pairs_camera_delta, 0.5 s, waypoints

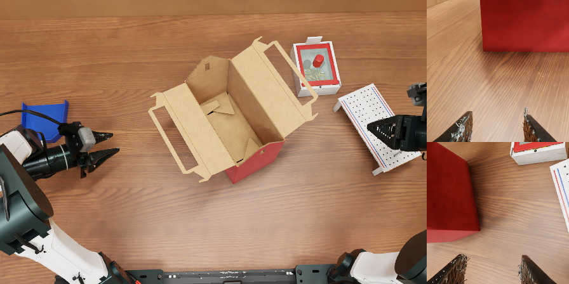R 345 -29 755, -57 -17 81, 82 -2 57, 37. L -243 4 860, 84 -28 47, 45 84 -31, 39. Camera 910, 0 -33 -94

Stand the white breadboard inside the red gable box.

R: position x=+100 y=+12 z=+18 rotation rx=-3.5 ry=+27.2 rz=-24.9 grip=+1 | L: position x=+0 y=+0 z=+0 grip=+1
